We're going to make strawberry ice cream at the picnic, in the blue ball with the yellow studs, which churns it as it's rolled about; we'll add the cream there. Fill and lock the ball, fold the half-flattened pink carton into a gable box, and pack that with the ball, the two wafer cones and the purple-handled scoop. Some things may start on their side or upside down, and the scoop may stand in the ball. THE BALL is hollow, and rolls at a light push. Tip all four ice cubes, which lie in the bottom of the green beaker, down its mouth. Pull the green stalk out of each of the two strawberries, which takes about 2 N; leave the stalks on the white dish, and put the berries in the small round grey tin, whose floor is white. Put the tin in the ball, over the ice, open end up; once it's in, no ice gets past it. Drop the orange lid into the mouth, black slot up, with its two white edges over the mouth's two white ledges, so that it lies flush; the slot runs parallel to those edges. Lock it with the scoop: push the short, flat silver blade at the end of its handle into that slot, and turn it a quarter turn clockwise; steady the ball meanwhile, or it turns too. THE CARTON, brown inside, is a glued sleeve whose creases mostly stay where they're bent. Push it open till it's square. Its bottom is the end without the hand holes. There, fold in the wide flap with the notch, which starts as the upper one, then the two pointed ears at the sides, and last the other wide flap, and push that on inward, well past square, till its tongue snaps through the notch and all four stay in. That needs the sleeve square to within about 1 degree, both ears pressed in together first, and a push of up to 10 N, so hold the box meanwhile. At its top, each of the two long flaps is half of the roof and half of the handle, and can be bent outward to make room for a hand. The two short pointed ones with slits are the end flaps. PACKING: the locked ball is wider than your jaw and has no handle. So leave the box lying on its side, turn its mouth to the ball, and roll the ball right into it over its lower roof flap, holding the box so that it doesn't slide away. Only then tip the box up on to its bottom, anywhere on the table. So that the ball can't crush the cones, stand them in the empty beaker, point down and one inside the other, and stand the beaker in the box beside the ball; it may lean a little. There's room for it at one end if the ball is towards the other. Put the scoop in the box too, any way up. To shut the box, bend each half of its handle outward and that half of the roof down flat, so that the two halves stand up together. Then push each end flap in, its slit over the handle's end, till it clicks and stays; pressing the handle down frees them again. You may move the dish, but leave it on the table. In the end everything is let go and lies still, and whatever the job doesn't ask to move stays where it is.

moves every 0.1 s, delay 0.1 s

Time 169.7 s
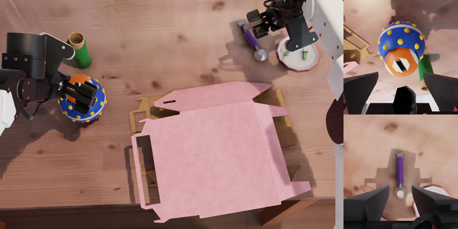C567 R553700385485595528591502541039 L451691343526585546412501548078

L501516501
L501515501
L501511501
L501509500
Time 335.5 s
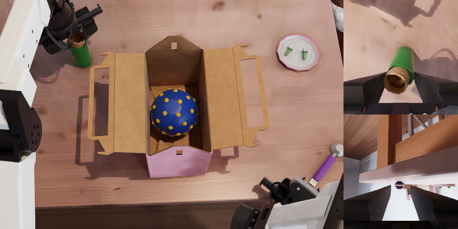C567 R575718297559549564426501568034 L446702376503598522413513453045

R505491503504499496500 L499487498
R506491503504499496500 L499493498
R507491503504499495500 L499499497
R506492503504499495500 L499502498
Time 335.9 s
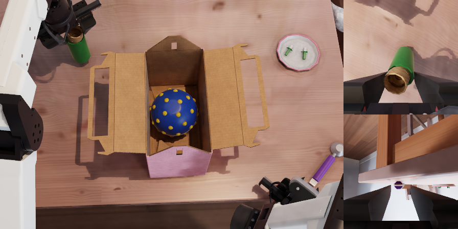C567 R575718297559549564426500567034 L446697376503597522413513453045

R506492503504499495500 L500502499
R506491503504499496500
R506491503504499496500
R506491503504499496500
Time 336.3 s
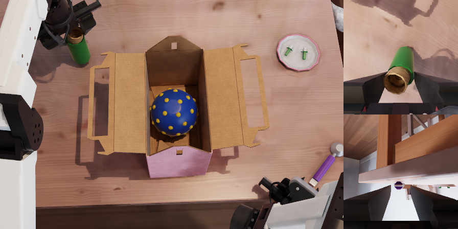C567 R575718297559549564426501568034 L446697376503598521413513453045

R506491503503499495500
R507491503503499495500
R507491503503499495500
R507492503504499496500
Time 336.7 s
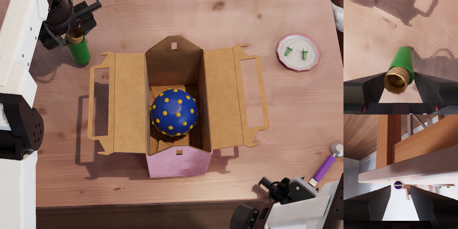C567 R575718297559549564426500568034 L446698376502598521412512453045

R506492503504499496500
R506492503504499496500
R506491503504499496500
R506491503504499495500
R506491503504499495500
R506491503503499495500
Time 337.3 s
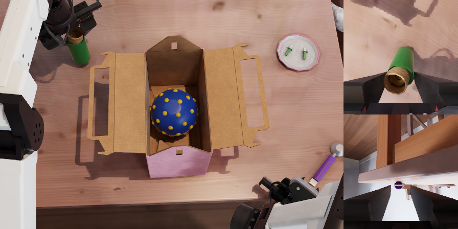C567 R575718297559549564426500568034 L446698376502598521412512453045

R507491503503499495500
R507492503504499495500
R507492502504499495500
R506491503504499496500
R506491503504499496500
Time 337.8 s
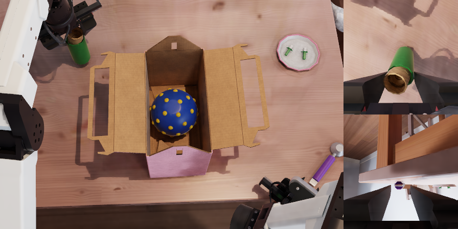C567 R575718297559549564426501568034 L446698376502598521412512453045

R506491503504499496500
R506492503503499495500
R506492503503499495500
R507491503503499495500
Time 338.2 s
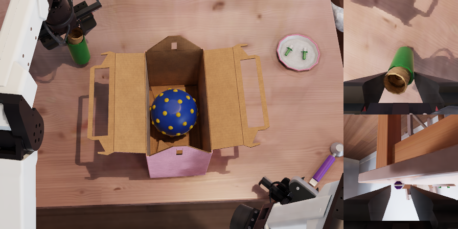C567 R575718297559549564426500568034 L446698376502598521412512453045

R507491502504499495500
R507492502504499495500
R507492503503499495500
R507491503504499496500
R506491503504499496500
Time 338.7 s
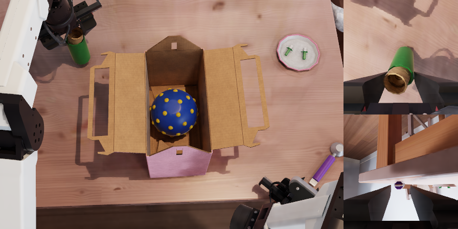C567 R575718297559549564426500568034 L446698376502598521412512453045

R506491503504499496500
R505492503504499496500
R506492503503499495500
R506492503503499495500
R507492503503499495500
R507492502504499495500
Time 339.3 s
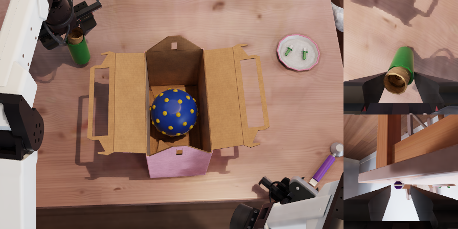C567 R575718297559549564427500568034 L446698376502598521412512453045

R506492502504499496500
R506491503504498496500
R506491503503499496500
R506491503503499495500
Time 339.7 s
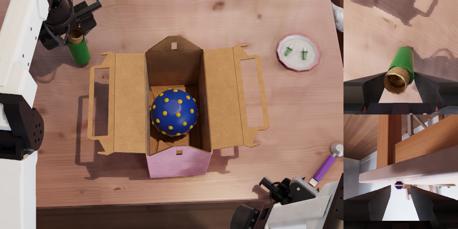C567 R575718297559549564426500568034 L446698376502598521412512453045

R506492503503499495500
R507492502503499495500
R507492502503499495500
R507492502503499495500 L507479492504501498490
R507492503503499495500 L515459484508503497490
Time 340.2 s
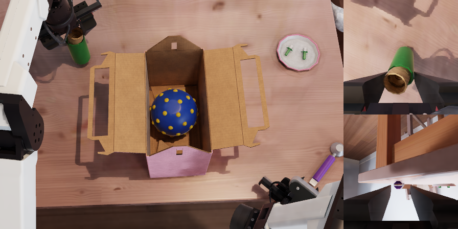C567 R575718297559549564426500568034 L446698376502598521412512453045

R507492502503499495500 L522442483512504495490
R505493502503499496500 L524439485513504494490
R504494502503499497500 L523445482511504495490
R504494502503499497500 L522446481510504495490
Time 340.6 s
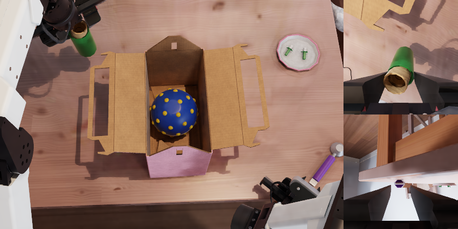C567 R576718297560548565426501567034 L453678368507594533411521459045

R504494502503499497500 L522445480510504495490
R503494503503499497500 L522445479510504495490
R503494503503499497500 L523446478509504495490
R503494503503499497500 L524448477509504495490
